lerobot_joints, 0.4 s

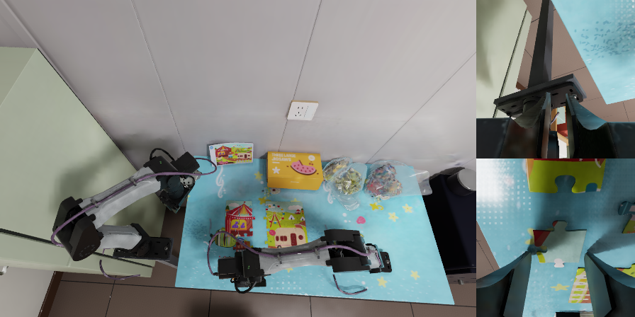R joints 98 125 91 -56 0 3, -52 -30 15, 0 0 -100, 100 8 0, 57. L joints -40 76 56 -71 0 -12, 127 284 116, 0 0 -100, -47 -88 0, 16. Camera -126 46 1001, 47 2 -88, 6 -100 1
{"right_j1.pos": 97.6, "right_j2.pos": 125.1, "right_j3.pos": 91.0, "right_j4.pos": -56.0, "right_j5.pos": 0.2, "right_j6.pos": 3.3, "right_grip.pos": 66, "left_j1.pos": -39.9, "left_j2.pos": 76.1, "left_j3.pos": 56.4, "left_j4.pos": -70.5, "left_j5.pos": 0.0, "left_j6.pos": -12.1, "left_grip.pos": 19}

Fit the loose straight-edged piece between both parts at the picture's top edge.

{"right_j1.pos": 97.6, "right_j2.pos": 125.4, "right_j3.pos": 91.1, "right_j4.pos": -56.0, "right_j5.pos": 0.2, "right_j6.pos": 3.4, "right_grip.pos": 61, "left_j1.pos": -39.9, "left_j2.pos": 76.1, "left_j3.pos": 56.4, "left_j4.pos": -70.5, "left_j5.pos": 0.0, "left_j6.pos": -12.1, "left_grip.pos": 18}
